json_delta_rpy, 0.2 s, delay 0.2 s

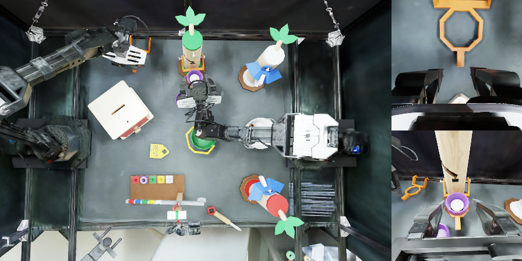R 235 -27 80, 94 9 -33, 10 -99 1, 70. L 287 216 55, 4 1 -100, -20 -98 -1, 36. Camera 2 -3 852, 6 -3 -100, 0 -100 3

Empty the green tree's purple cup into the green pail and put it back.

{"right": {"grip": 1.00}, "left": {"grip": 0.51}}
